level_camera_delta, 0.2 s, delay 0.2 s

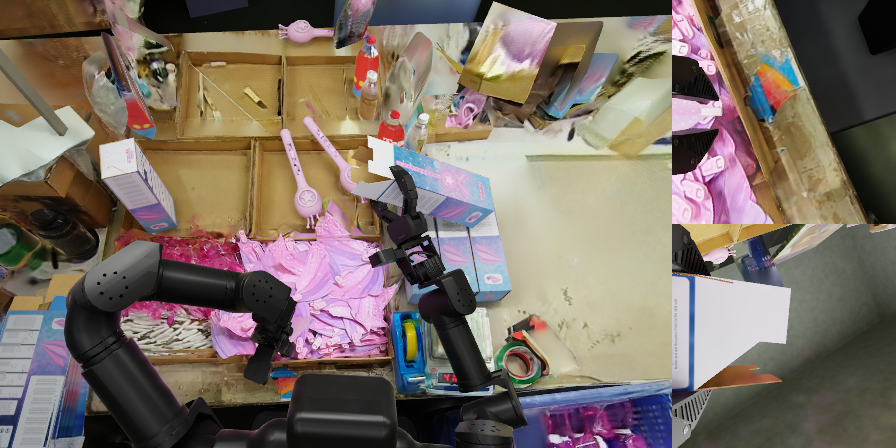R 118 973 602, -39 -21 90, 47 -88 -1, 86. L -138 1176 222, -2 100 -3, -93 -1 36, 27. Camera 1282, 0 90 43, 100 -1 0

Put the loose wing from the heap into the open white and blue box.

R500500500500500500483 L501504499500500500499
